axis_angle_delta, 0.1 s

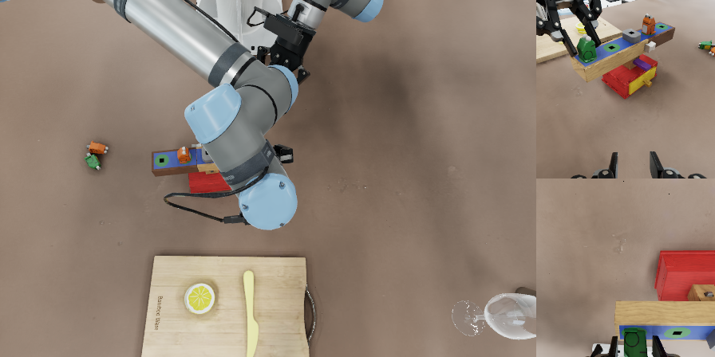R 493 24 131, -66 -4 -75, 8 -100 -2, 40. L 317 64 88, 54 -42 -73, -61 -79 0, 38. Camera 848 10 803, -39 5 -92, 5 100 4

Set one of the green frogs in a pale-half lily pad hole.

right position: 0.0 0.0 0.4; gripper: 4.1
left position: 0.0 0.0 0.0; rotation: -0.06 -0.76 -0.65 0.1; gripper: 3.7
